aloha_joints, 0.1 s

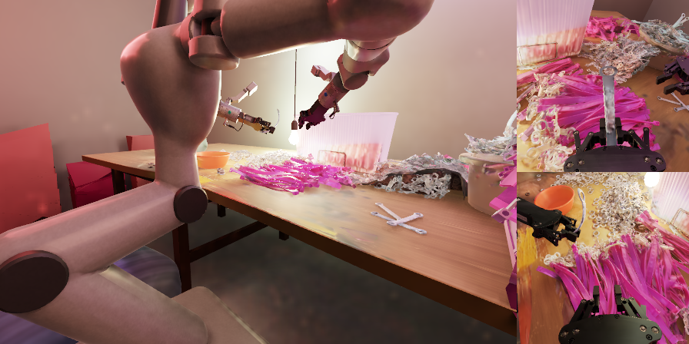R joints 83 77 -91 -112 72 23 35, 416 -122 224, 29 79 -55, 92 -39 -7, 22. L joints -80 64 105 -132 -99 -3 24, 410 35 203, 65 -65 -38, -56 -76 34, 13. Camera -311 -681 244, 66 72 -20, 74 -67 0
[-1.401, 1.125, 1.831, -2.303, -1.733, -0.048, 0.412, 0.19, 1.455, 1.352, -1.592, -1.952, 1.264, 0.404, 0.604, 0.31]

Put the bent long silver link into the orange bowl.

[-1.520, 1.343, 1.822, -2.267, -1.700, 0.250, 0.141, 0.00, 1.516, 1.328, -1.603, -1.797, 0.952, 0.320, 0.940, 0.31]
